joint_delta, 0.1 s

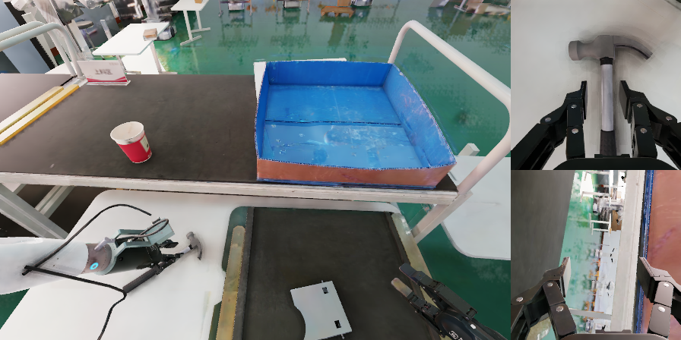R joints 12 -43 -6 35 -15 -79 -138, 409 -328 167, 85 51 -15, 9 12 99, 69. L joints -79 43 72 -68 96 46 -44, 536 240 43, 43 -31 -85, -79 -59 -18, 34. Camera 242 -20 696, 69 2 -72, -1 -100 -3

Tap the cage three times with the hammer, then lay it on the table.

R500500500500500500500501 L514509498519494485516499
